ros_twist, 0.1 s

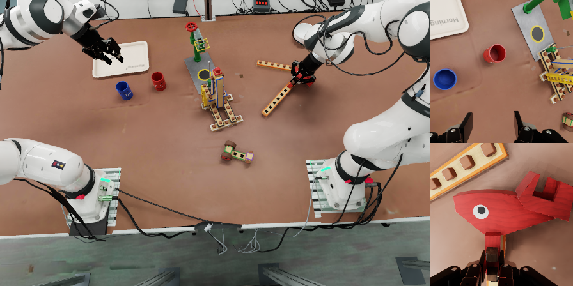R 461 -407 59, -5 36 -93, -67 -70 -24, 19. L 422 369 300, 1 -37 -93, -17 -92 36, 57. Camera -257 11 1030, 39 -1 -92, -5 -100 -1

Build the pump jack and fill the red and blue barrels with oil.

right_twist: {linear: {x: -0.007, y: -0.010, z: 0.004}, angular: {x: 0.14, y: -0.12, z: 0.00}}
right_gripper: {position: 0.000}
left_twist: {linear: {x: 0.000, y: 0.000, z: 0.000}, angular: {x: 0.00, y: 0.00, z: 0.00}}
left_gripper: {position: 0.058}
